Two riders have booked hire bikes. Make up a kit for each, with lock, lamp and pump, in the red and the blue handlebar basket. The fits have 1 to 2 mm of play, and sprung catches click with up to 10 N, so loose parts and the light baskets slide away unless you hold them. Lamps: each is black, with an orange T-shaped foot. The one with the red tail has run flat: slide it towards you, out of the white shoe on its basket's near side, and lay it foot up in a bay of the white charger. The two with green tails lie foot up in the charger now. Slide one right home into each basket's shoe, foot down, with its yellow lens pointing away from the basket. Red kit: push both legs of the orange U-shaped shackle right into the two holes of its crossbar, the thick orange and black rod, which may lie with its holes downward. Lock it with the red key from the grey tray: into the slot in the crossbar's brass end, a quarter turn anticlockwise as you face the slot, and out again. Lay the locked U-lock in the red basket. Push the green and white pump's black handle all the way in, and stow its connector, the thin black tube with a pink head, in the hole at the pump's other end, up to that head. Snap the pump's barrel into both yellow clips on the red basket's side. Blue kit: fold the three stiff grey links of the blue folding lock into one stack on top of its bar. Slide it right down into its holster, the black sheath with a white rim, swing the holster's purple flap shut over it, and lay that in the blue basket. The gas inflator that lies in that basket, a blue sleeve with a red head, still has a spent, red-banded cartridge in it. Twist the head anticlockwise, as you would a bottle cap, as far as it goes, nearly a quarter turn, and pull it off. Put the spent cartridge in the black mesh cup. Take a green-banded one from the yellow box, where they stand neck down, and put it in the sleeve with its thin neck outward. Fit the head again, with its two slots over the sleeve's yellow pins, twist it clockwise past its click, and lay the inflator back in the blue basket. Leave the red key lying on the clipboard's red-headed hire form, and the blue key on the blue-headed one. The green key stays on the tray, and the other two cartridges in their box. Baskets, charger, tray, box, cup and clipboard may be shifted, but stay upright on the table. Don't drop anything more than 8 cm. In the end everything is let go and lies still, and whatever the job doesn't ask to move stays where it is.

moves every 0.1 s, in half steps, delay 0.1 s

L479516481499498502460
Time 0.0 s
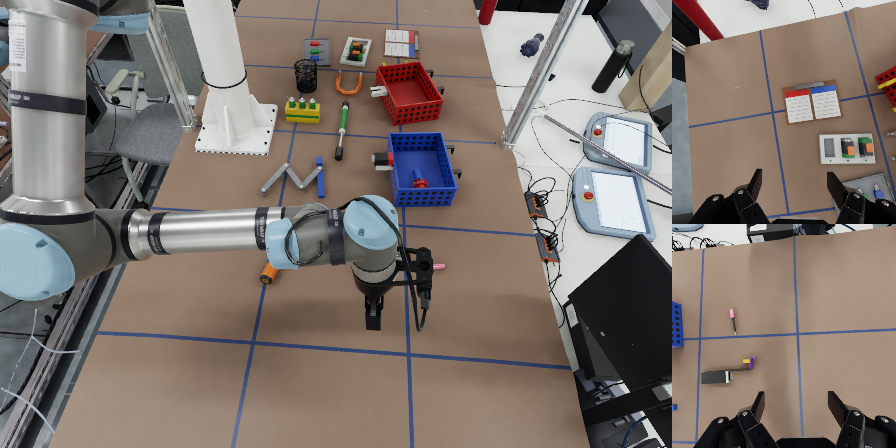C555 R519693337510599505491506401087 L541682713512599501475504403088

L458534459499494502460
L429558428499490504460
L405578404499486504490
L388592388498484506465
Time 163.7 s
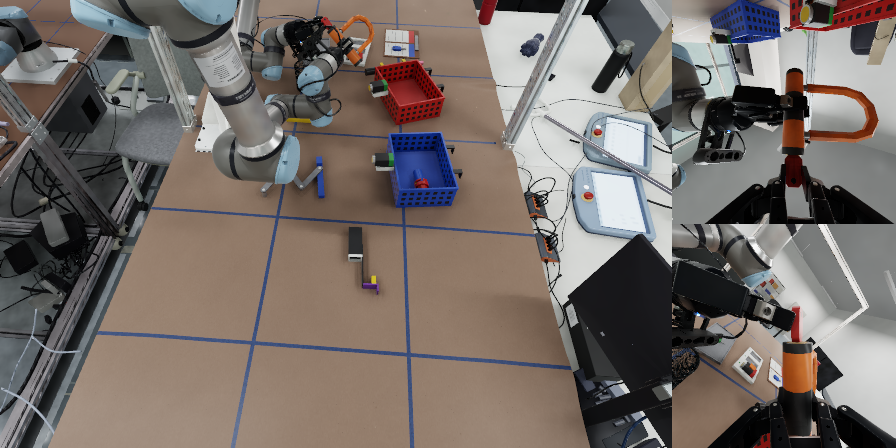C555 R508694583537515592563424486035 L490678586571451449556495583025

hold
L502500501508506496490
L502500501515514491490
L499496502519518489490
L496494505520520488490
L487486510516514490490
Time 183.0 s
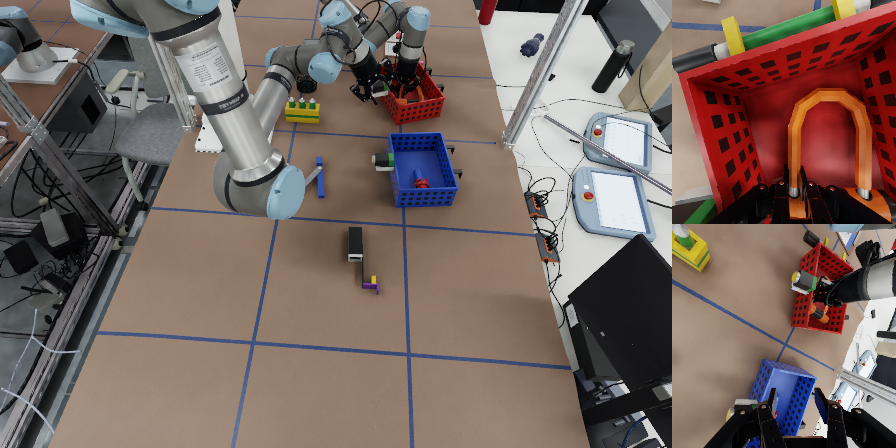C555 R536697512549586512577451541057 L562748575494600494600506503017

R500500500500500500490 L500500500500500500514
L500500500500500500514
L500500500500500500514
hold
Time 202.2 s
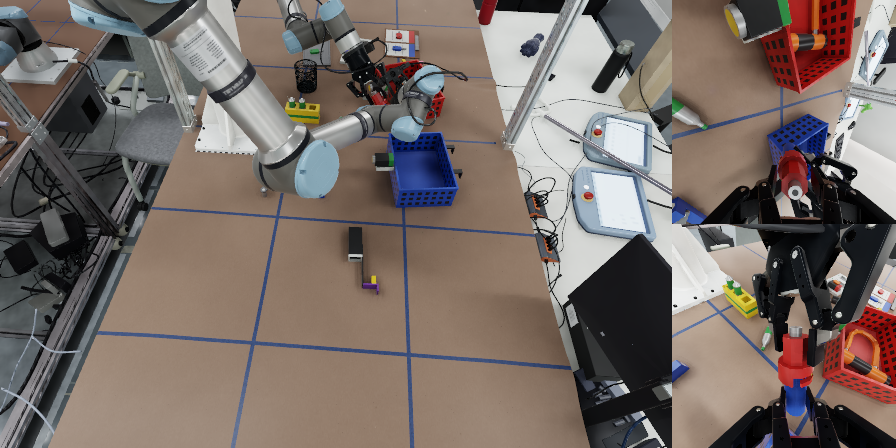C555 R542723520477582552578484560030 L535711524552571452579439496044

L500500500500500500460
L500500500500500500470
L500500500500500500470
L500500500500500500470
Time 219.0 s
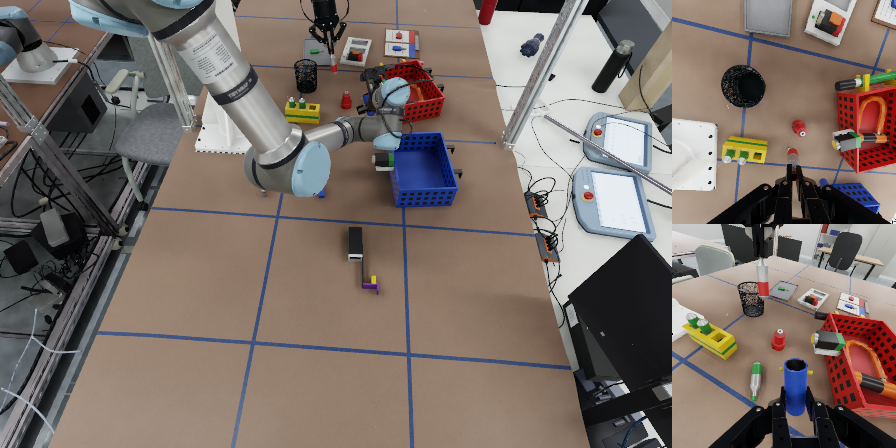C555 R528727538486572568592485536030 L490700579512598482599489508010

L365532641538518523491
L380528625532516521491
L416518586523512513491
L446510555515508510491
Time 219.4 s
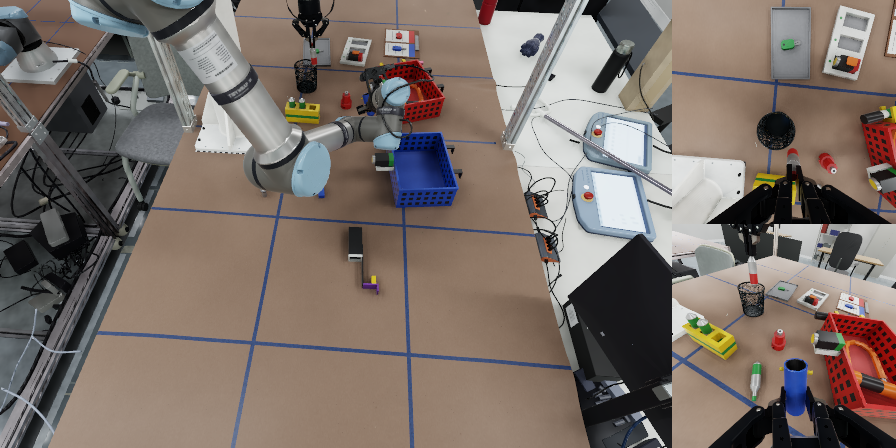C555 R528727538486572568592485536030 L475705596502600497600498500010

L471504530509504505491
L486502514
L494500508
hold
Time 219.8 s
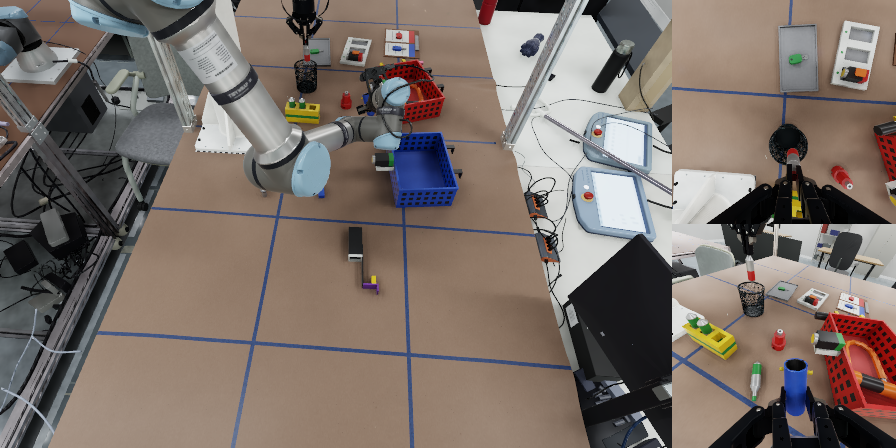C555 R528727538485572568592485536030 L471705599500600501600500498010

hold
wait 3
L496518502
L492538507
L492564507
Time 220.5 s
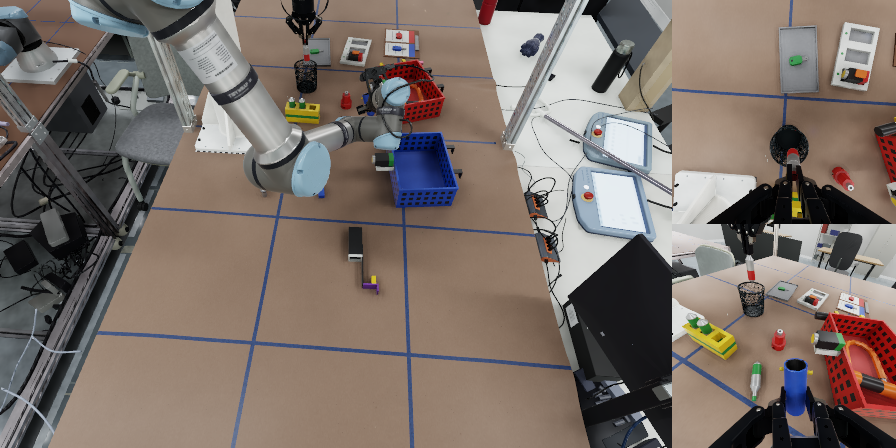C555 R528727538485572568592485536030 L471706600500600501600500498010

L493584505
L498598503
L499606502
L499610502
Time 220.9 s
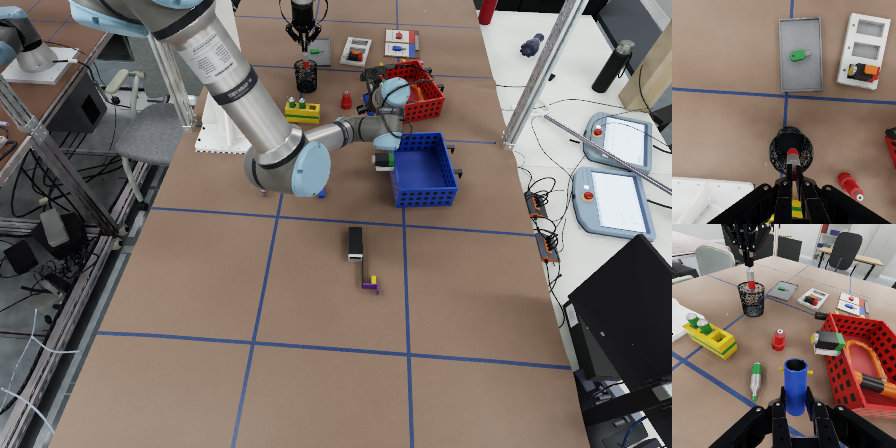C555 R528727538485572568592485536030 L470716600500600501600500498010

L499610502
L499598502
L499586502
L499562502
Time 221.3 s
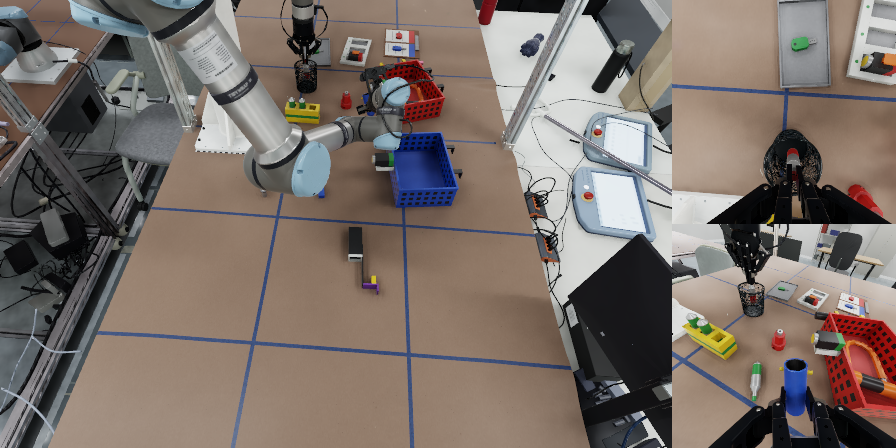C555 R528727538485572568592485536030 L470728600500600501600500498010

L499540502
L500524500
L500512500
L500506500
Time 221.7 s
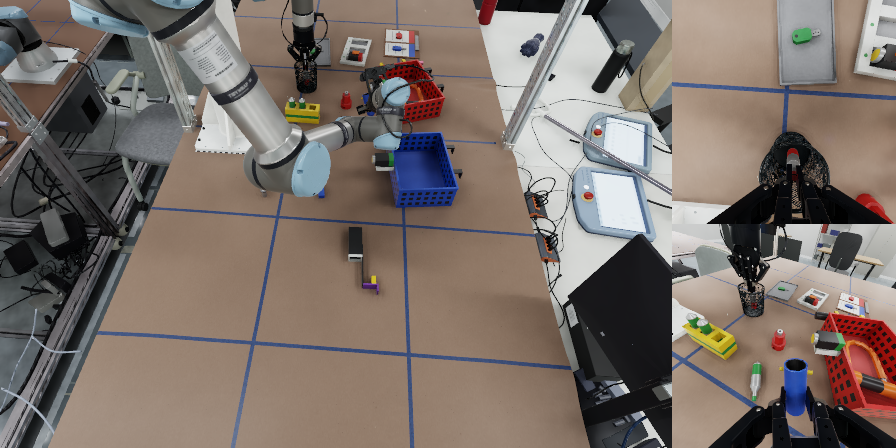C555 R528727538485572568592485536030 L470732601500600501600500498010

hold
hold
hold
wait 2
L500500500499500502515
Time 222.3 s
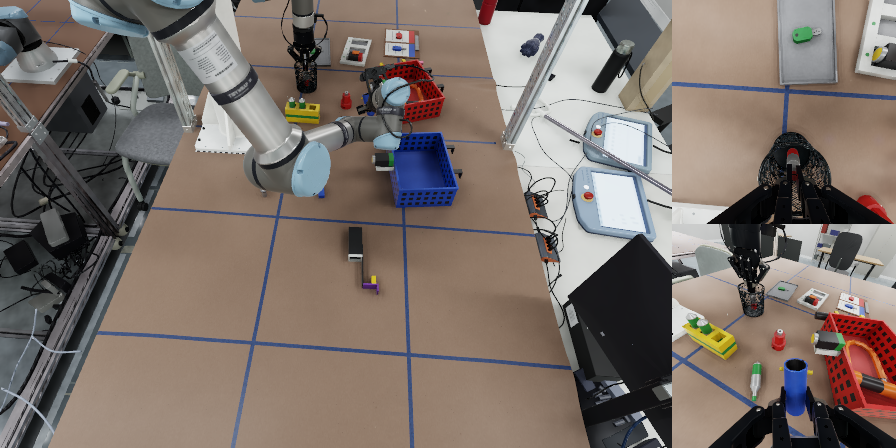C555 R528727538485572568592485536030 L470733601500600501600500498010

L500500500499500502515
L500500500499500502515
L502500501500500500515
L503500502500500500515
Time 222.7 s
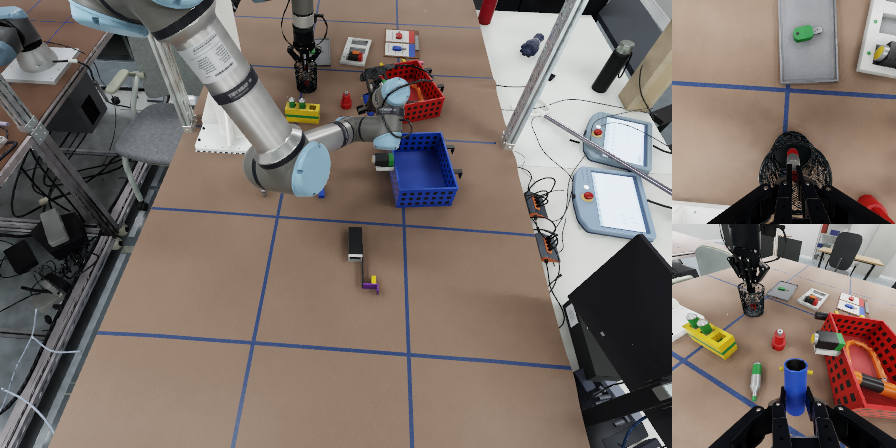C555 R528727538485572568592485536030 L470733600500600500600500498025

hold
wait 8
R513492477 L498468499
R525484456 L500436497
R543474420 L519422467500494500500
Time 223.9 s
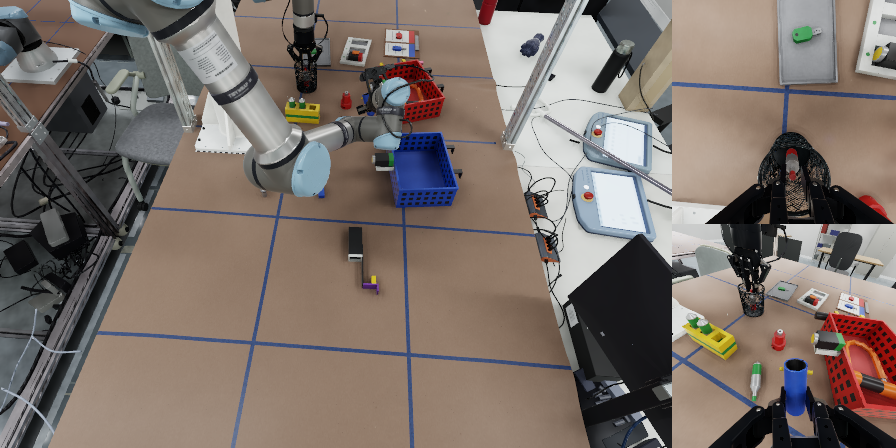C555 R529727536485572568592485536030 L470730600500600500600500498024

R560466389 L541420436500488500500
R571470370 L567440393500480500500
R578474357 L588460360500472500500
R573484366 L603480339500468500500
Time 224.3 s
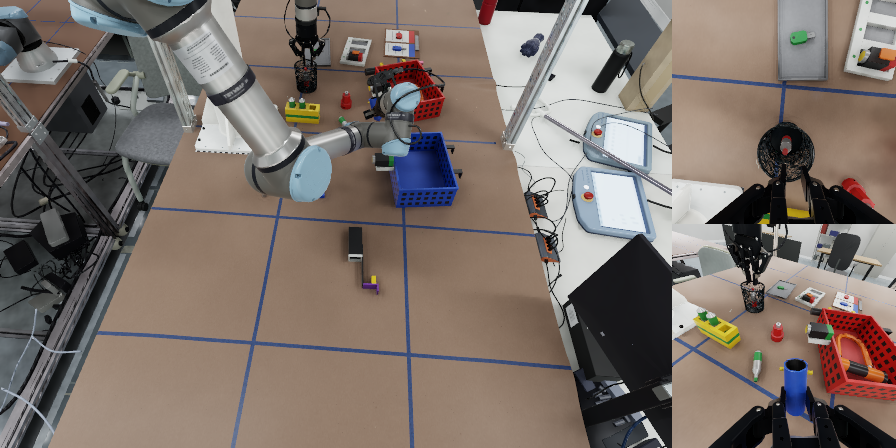C555 R536723524485572568592485536030 L475723592500600500600500504024

R566490379 L611496325500464500500
R547494412 L616510319500464500500
R530498442 L616520316500464500500
R516500467 L617536317500464500500
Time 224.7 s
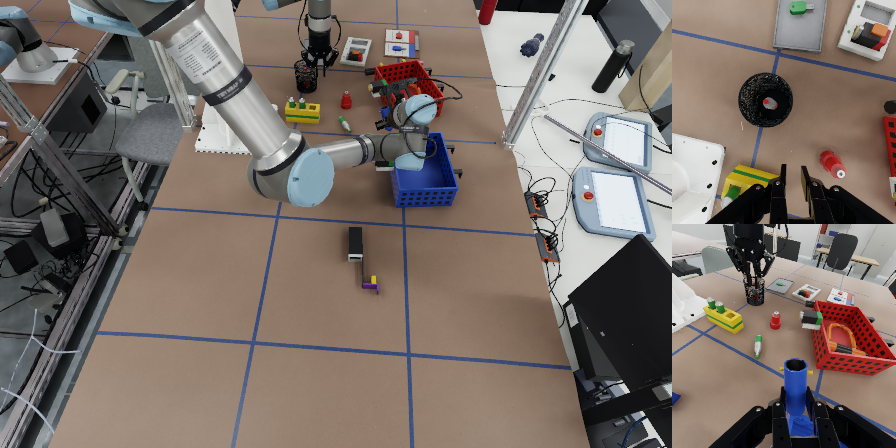C555 R543722511485572568592485536030 L488724571500600500598500518024

R509500482 L616546319500464500500
R506500489 L613556322500464500500
R503500492 L612562324498464499500
R502500494 L599558344498468499500
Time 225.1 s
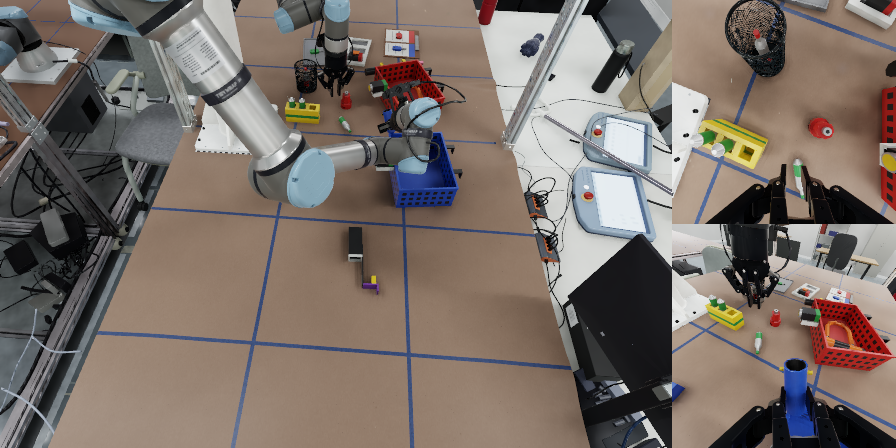C555 R544722510485572568592485536030 L502730550500600501595500533024

L588554360498472499500
L561538400499480502500
L540524437499488502500
L523512465499494502500
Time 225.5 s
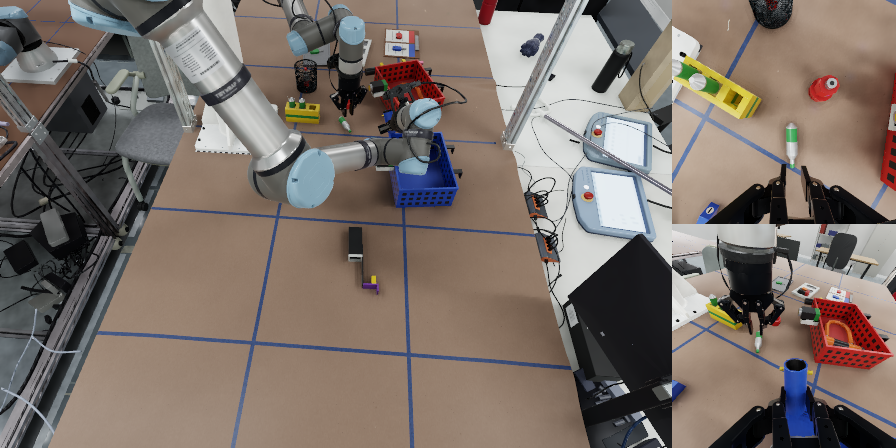C555 R544722509485572568592485536030 L512736535500600500590500543024

L512504482
L507500491
L504498495
L502498497
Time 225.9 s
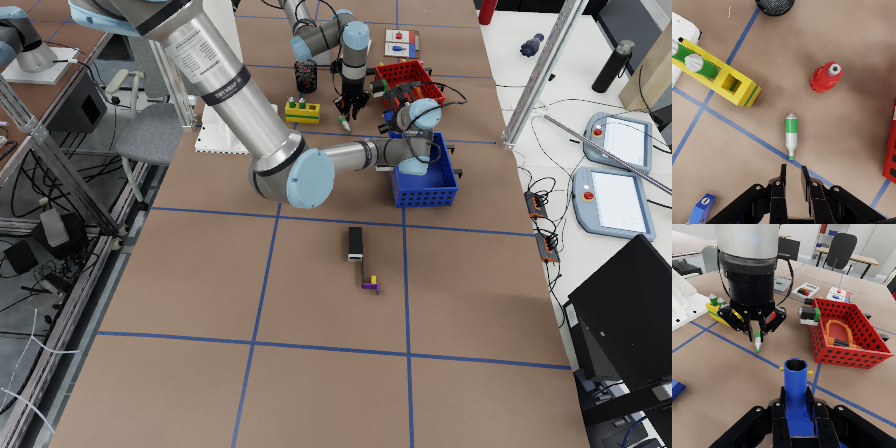C555 R544722509485572568592485536030 L513737532499600500590501544024

hold
hold
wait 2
L498526499501500498511
L498552496501498498511
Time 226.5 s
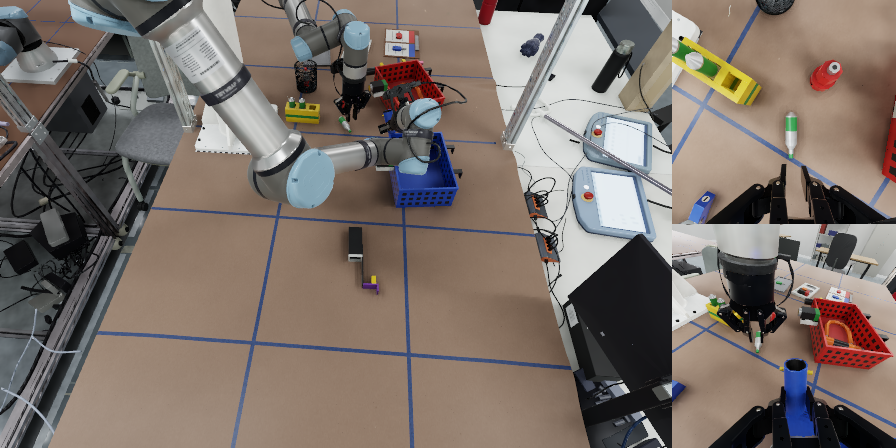C555 R544722509486572568592485536030 L513737532499600500590501544024

L498578496501498498511
L495594496500500500511
L495586496500500500507
L497576498
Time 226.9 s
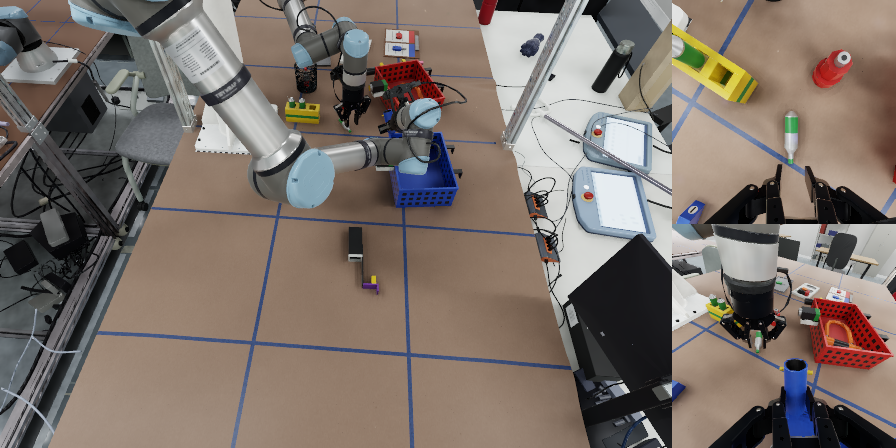C555 R544722509485572568592485536030 L514746532500600500590500544036

L496554499
L496534499
L496520499
L496510499
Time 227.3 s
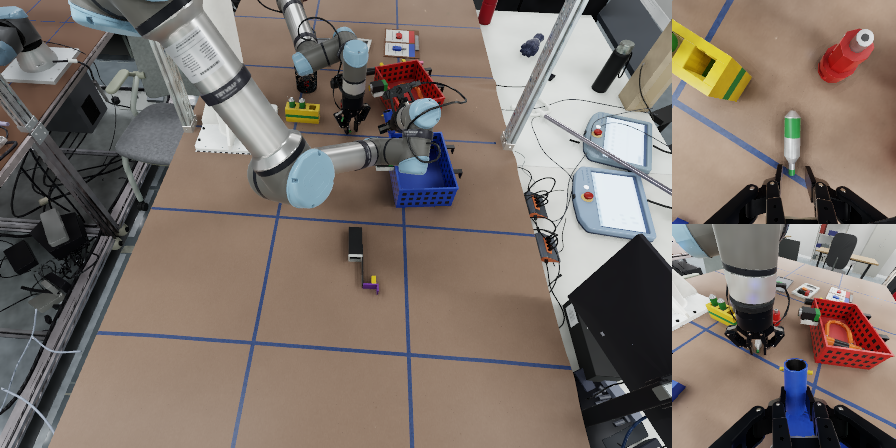C555 R544722509485572568592485536030 L514752532500600500590500544036

L496506499
L496504499
L496504499
L497502498
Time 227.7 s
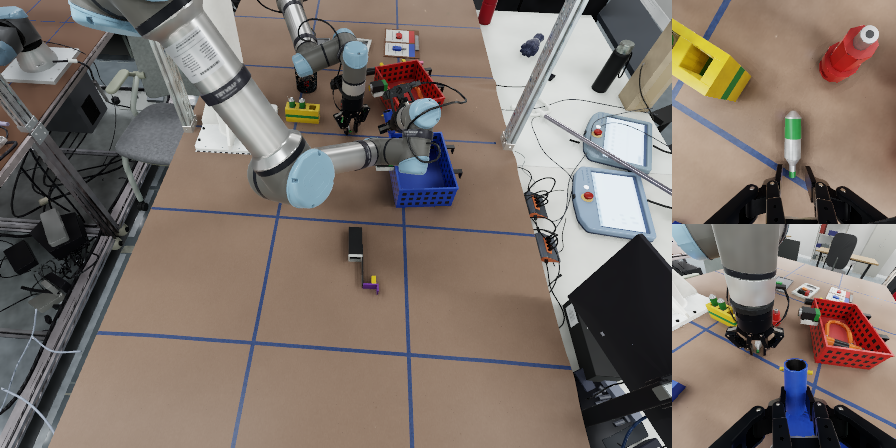C555 R544722509485572568592485536030 L513752532500600500590500544036

hold
hold
hold
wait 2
L502500501500500500465
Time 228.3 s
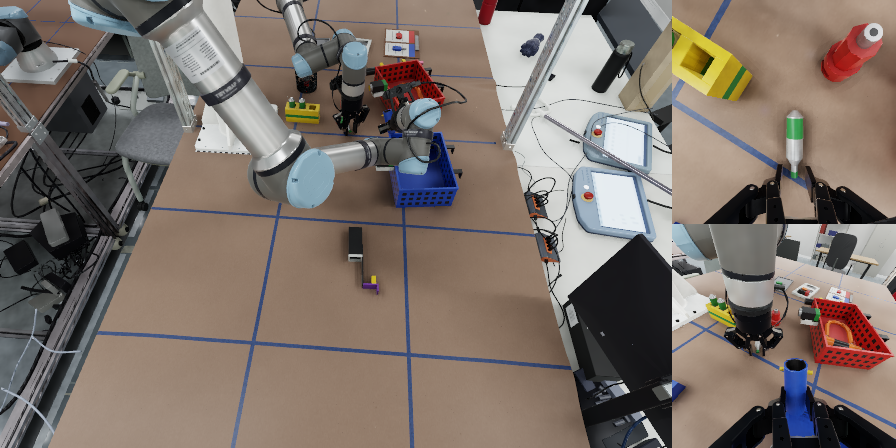C555 R544722509485572568592485536030 L513752531500600500590500544036

L502500501500500500465
L502500501500500500465
hold
L502500501500500500472
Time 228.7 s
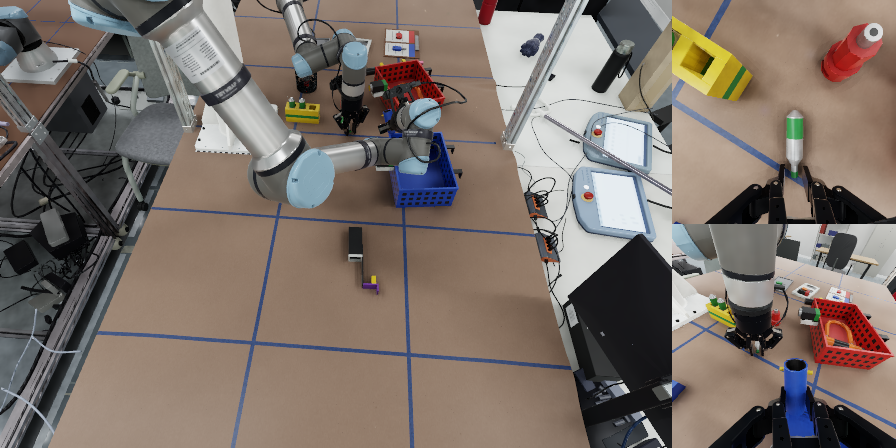C555 R544722509485572568592485536030 L513752531500600500590500544013

L502500501500500500488
L502500501500500500492
L502500501500500500492
L502500501500500500492
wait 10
L500472500
L500446500
R469508514502512504490 L507416508495498496492
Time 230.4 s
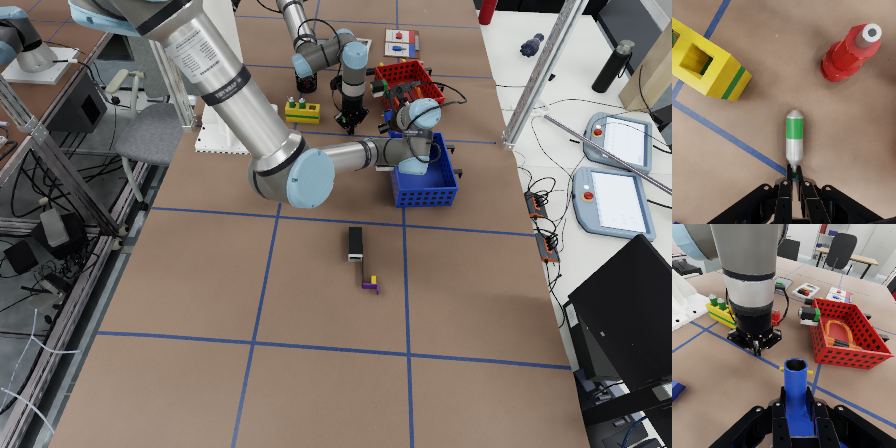C555 R544722509485572568592485536030 L513751532500600500590500544009

R437514524504524508490 L517396514491496493492
R390526542506542515490 L543374536475488483492
R353534557508556522490 L568358556462482475492
R338534565513570528490 L590342564448474466492
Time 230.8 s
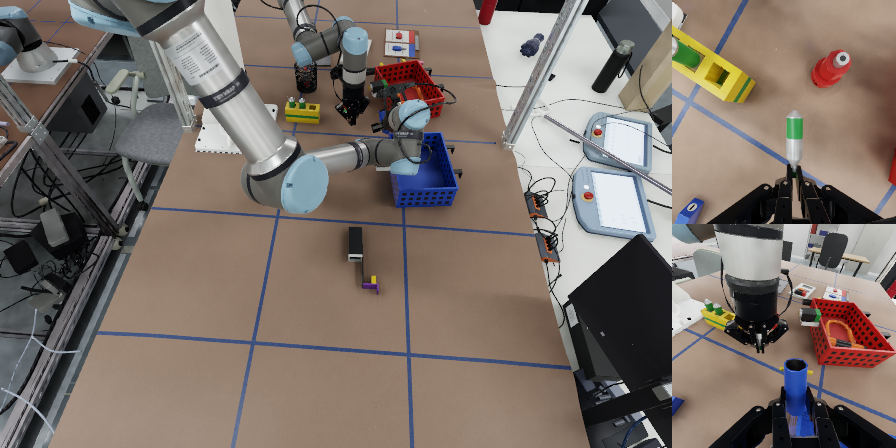C555 R536724513491570570596488525030 L516739534504600494588499547009

R332530570518580535490 L603328564437470460492
R354518568524584540490 L606316541426466459492
R377506565531586545490 L606308518418462458492
R415494555537586547490 L597308478410462462492
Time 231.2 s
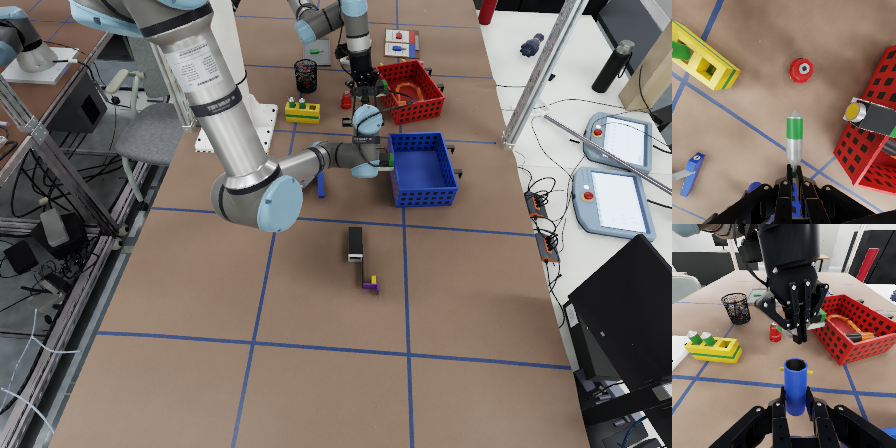C555 R517728521506565576600502491030 L529719541523593470582499558009

R449484549541584551490 L588310444407462467492
R489474537547582553490 L572324406404464472492
R520466529552578554490 L560336379403466477492
R542462521550572553490 L541374382415472481492
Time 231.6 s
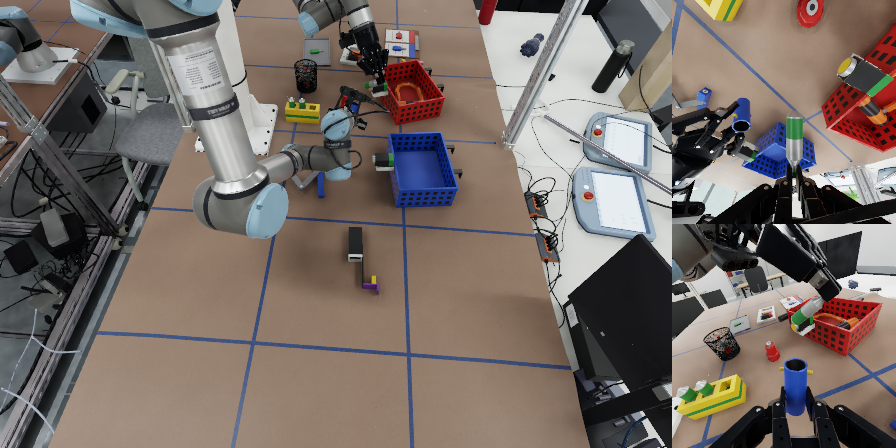C555 R512726527521553582588526460030 L540697533542571443572512568009

R554462512548566549490 L522406389426476487492
R544470509535548536490 L497456423448484492492
R531480506524532524490 L479498455467490497492
R518490504514518514490 L476514476481494498492
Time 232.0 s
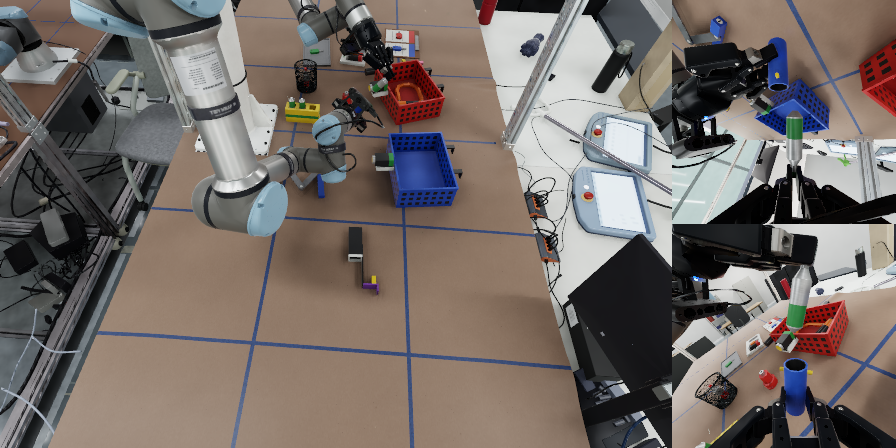C555 R518721528534543584568550447030 L542688521551549430567529569009

R509496502508508506490 L480516489491498498492
R502498501503504502490 L487512494
L491508498
L494504498
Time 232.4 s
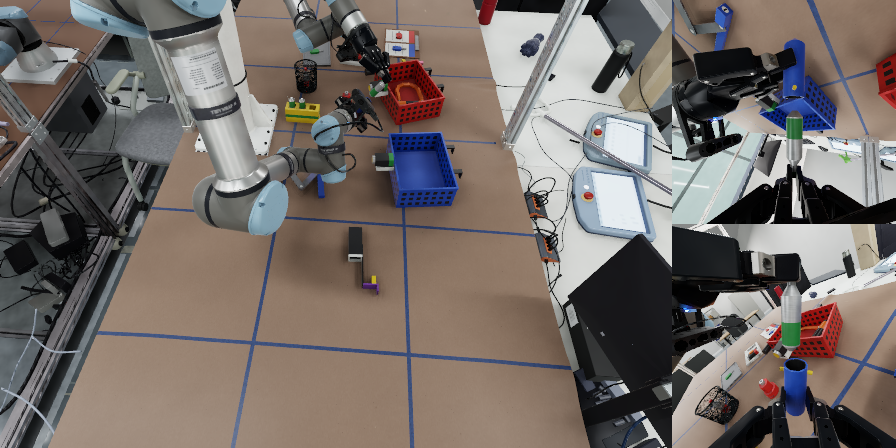C555 R519721528535542584566552446030 L540689520552547429566530568009

L496502499
hold
hold
hold
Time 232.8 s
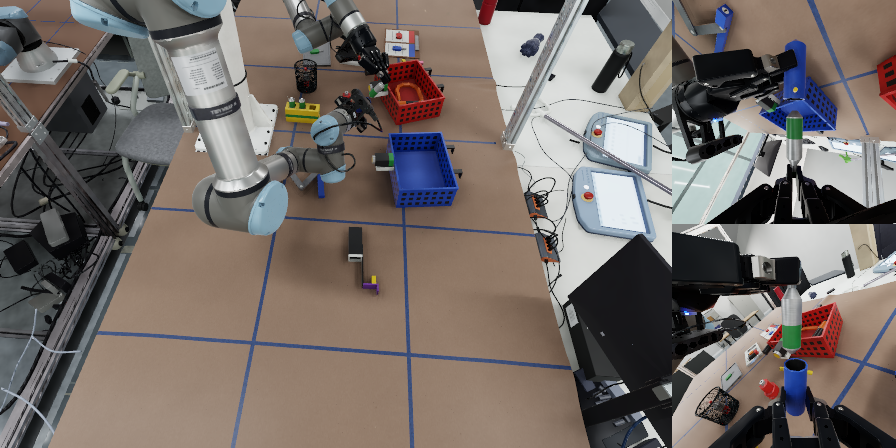C555 R518721529536542583566552446030 L539689520552547429567530568009

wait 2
L498506499
L495514496497498500492
L494516498
L494520498
L491520498
L492520501
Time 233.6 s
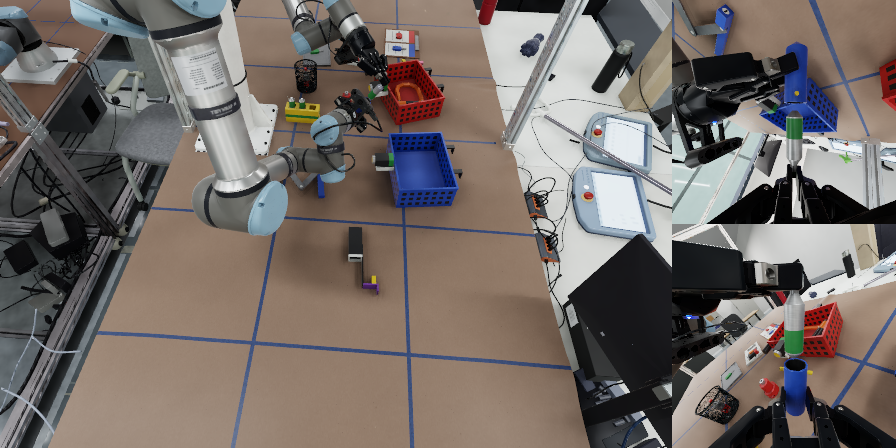C555 R518721529535542584566552446030 L538691520552546428566531568009

L490520503
L490520503
L489518504
L489520504
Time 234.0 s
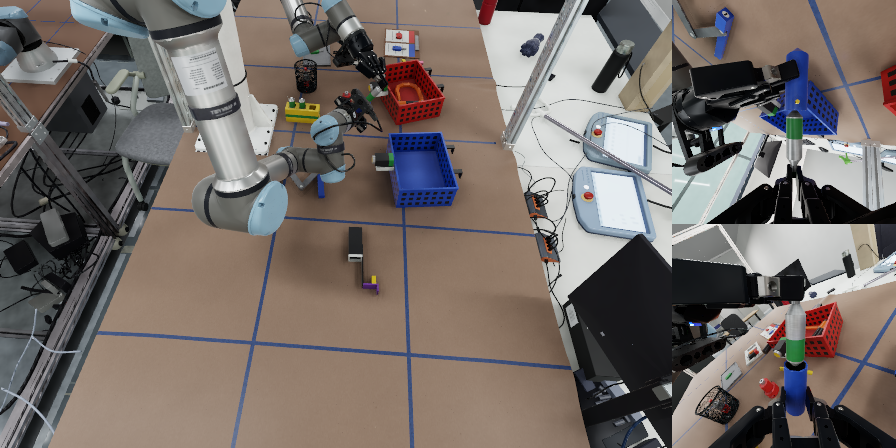C555 R518721529535542584566552446030 L537693520552546428566531568009

L489520504
L486522504
L486524504
L483528505
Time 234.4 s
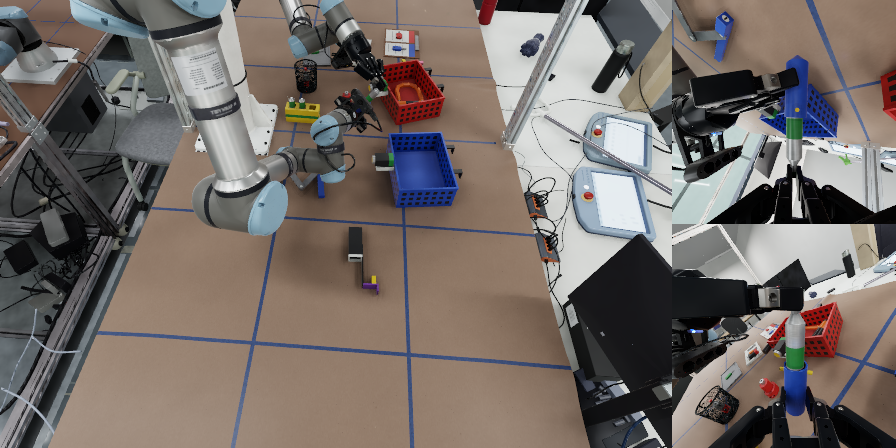C555 R518721529535542584566552446030 L536695520553546428566531568009

L481530505
L483528505
L483528505
L483528505
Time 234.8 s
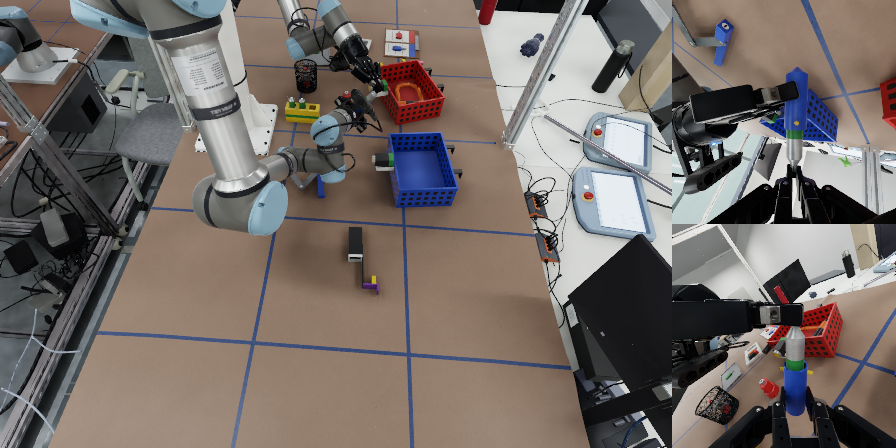C555 R519721529535542584566552446030 L534699521553546429566531568009

L483528505
L482526506
L482526506
L482526506
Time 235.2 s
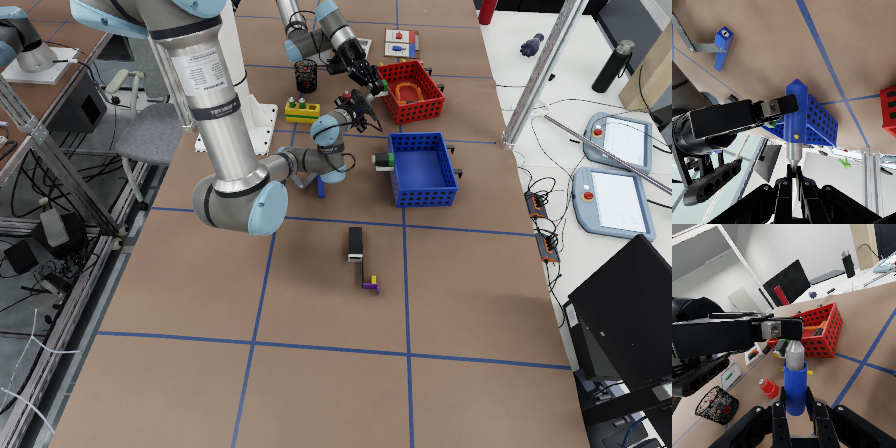C555 R519721529535542584566552446030 L532702522553546429566531569009

L481528505
L481528505
L482528503
L486522504
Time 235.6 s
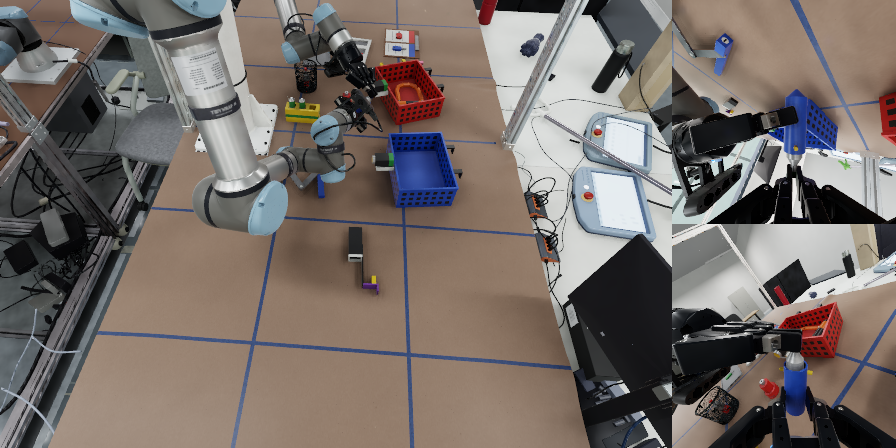C555 R518721529535542584566552446030 L530705522553546429566531569009

L490516503
L493510502
L497506500
L497504500
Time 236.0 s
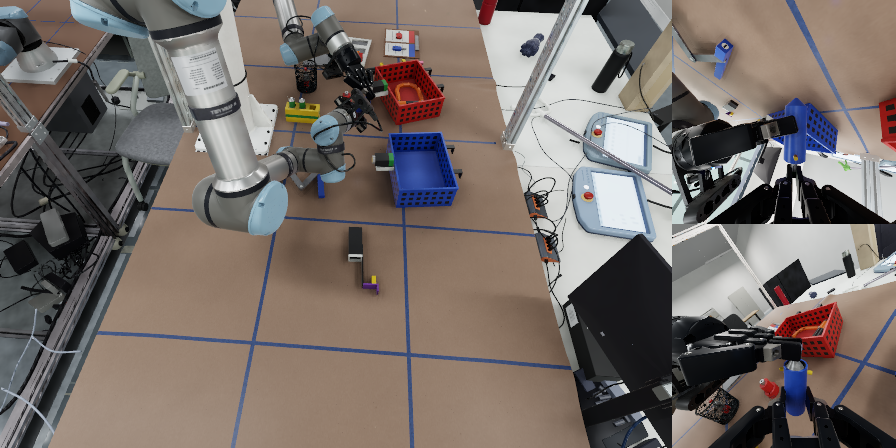C555 R519721529535542584566552446030 L529707523553546429566531569009

hold
hold
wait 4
L500500500498500499521
L500500500498500499521
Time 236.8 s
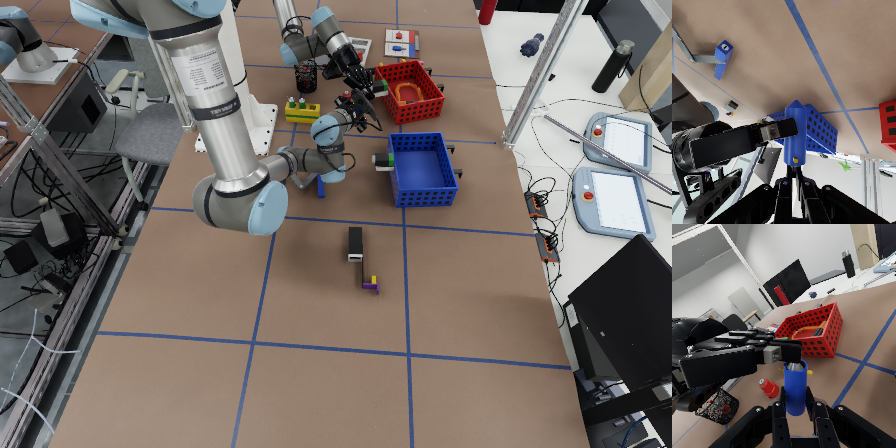C555 R519721529535542584566552446030 L529707523553546429566531568009

L500500500498500499521
L500500500500500500521
L500500500500500500520
hold
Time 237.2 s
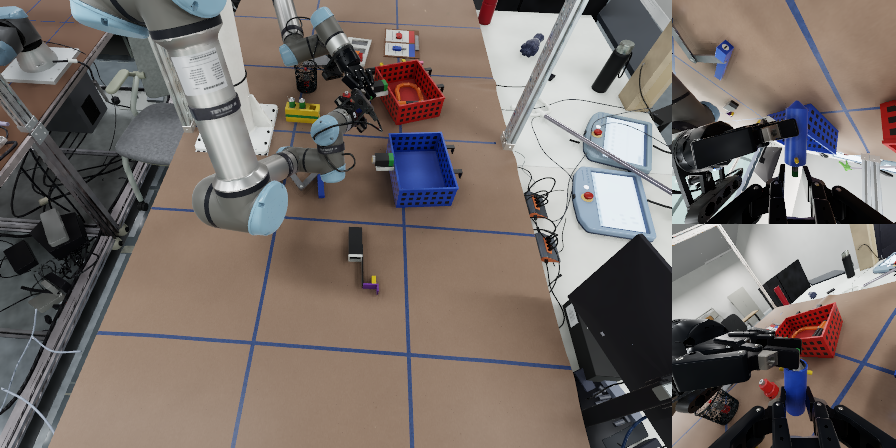C555 R519721529536542583566552446030 L528707522553546428566531568030

hold
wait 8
L491478518
L480460538
L468454566515504510500
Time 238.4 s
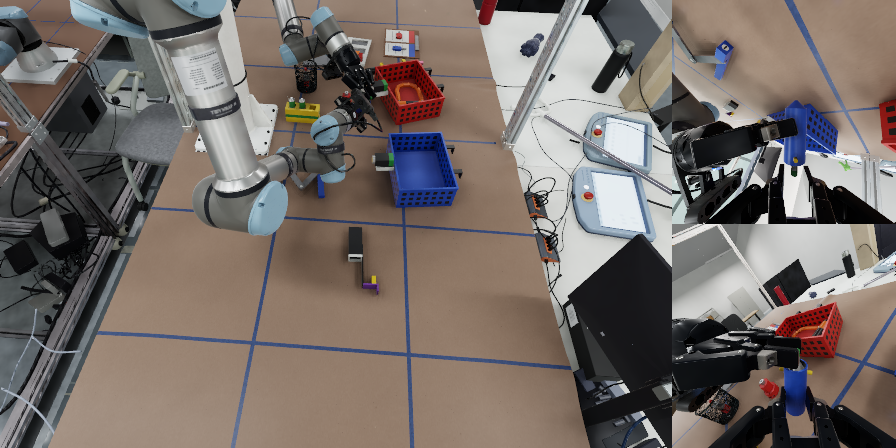C555 R519721529535542584566552446030 L528706524553546428566531568030

L459454590530508516500
L453470611552514528500
L450484627570518538500
L447512637580520543500
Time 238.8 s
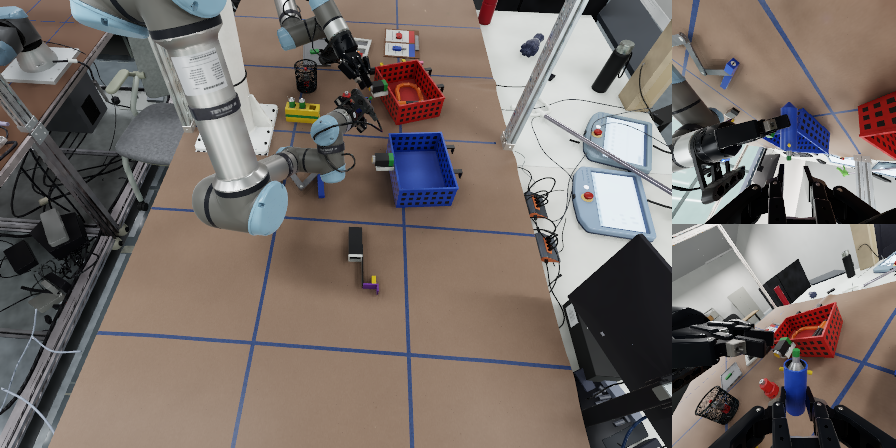C555 R519721529535542584566552446030 L523701534546560434567526570030

L445536643588522547500
L445578643588522550500
L445614643588522550500
L447644637585522547500
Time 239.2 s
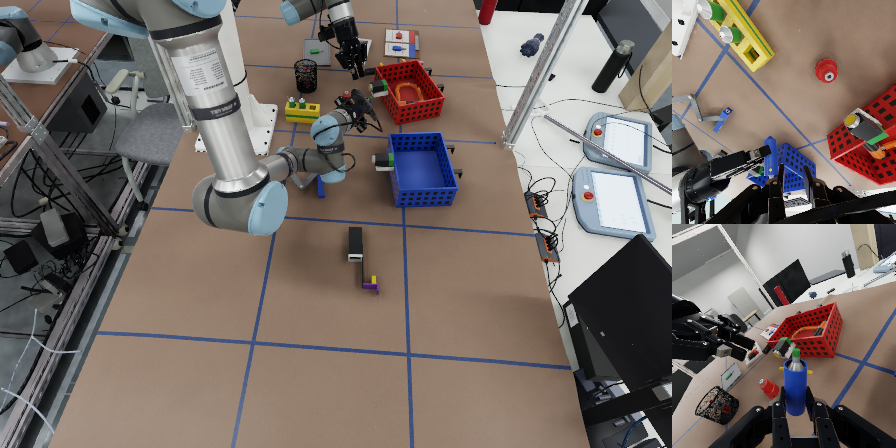C555 R519721529535542584566552446030 L517708551527587458570513571030

L449662631581522546500
L458656614573518540500
L463644601564516535500
L474602571544512525500
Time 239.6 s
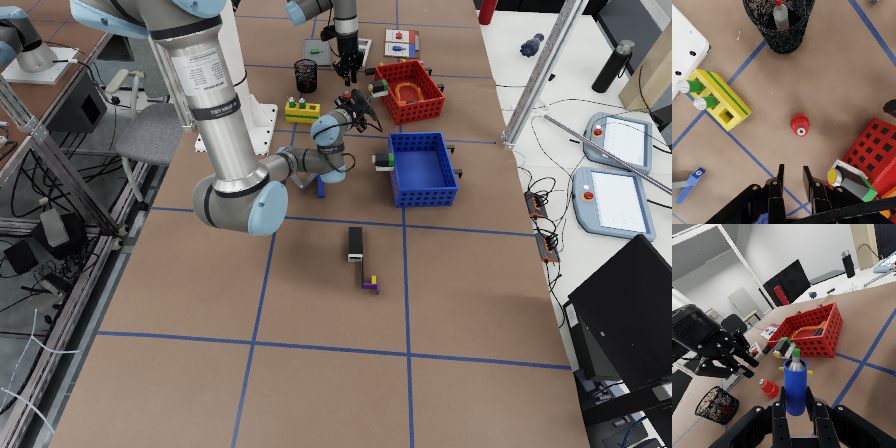C555 R519721529535542584566552446030 L512726566508599488574503567030

L482566545528508517500
L487538523515504510500
L491520511508502506500
L493510502
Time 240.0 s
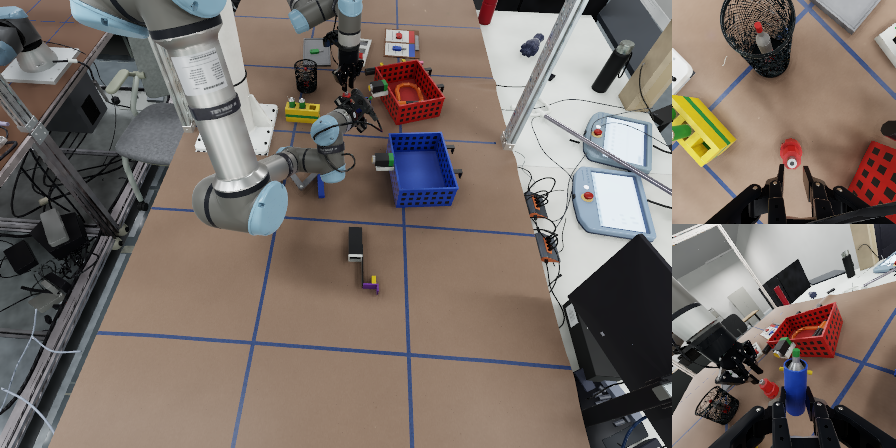C555 R519721529535542584566552446030 L510734571501600499576500565030

L494506501
L496504499
L497502498
hold
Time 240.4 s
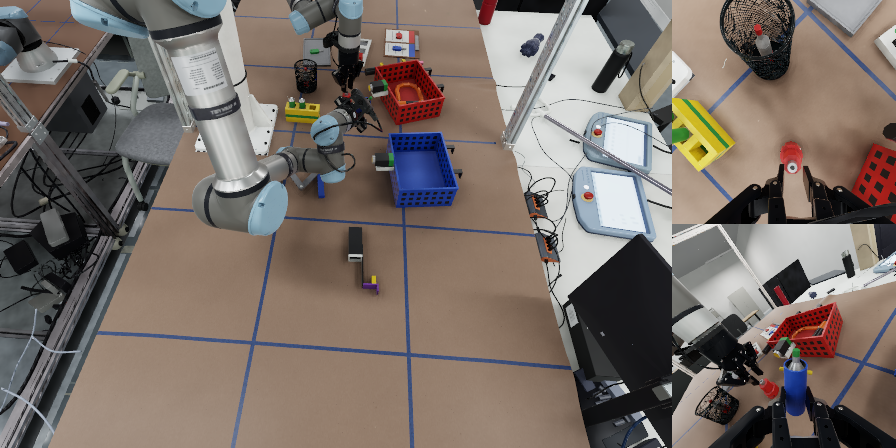C555 R519721529535542584566552446030 L510735572500600500576500565030

hold
hold
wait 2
L502520501498500499520
L500540500498498499520
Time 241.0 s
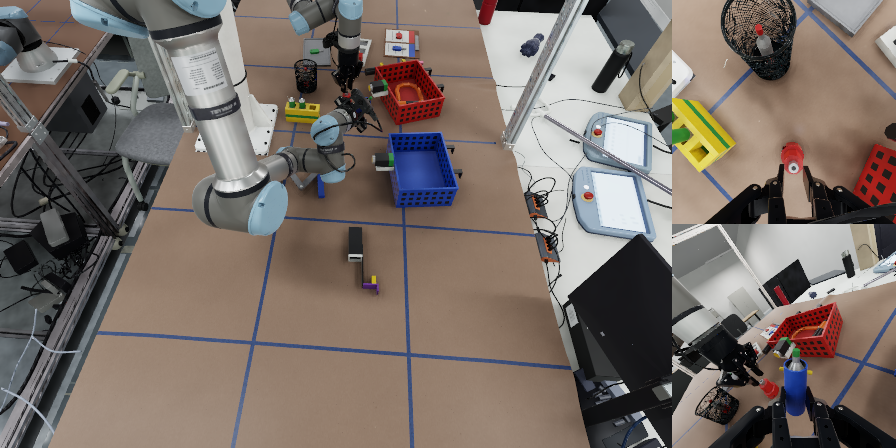C555 R519721529535542584566552446030 L510735571500600500576500565030

L502558501500498500520
L500570503500498500520
L500564503500500500513
L500556503
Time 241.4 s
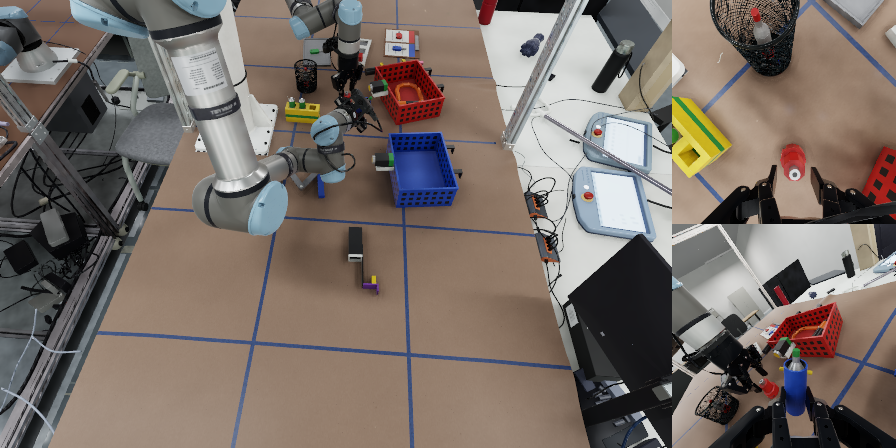C555 R519721529536542584566552446030 L510742571500600500576500565050

L500540503
L500526503
L500514503
L500508503
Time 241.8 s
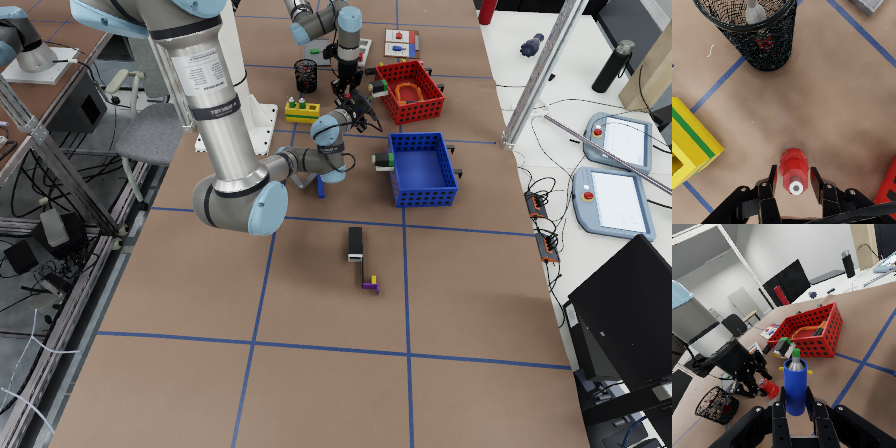C555 R519721529536542584566552446030 L510746571500600499576500565050

L500504503
hold
hold
hold
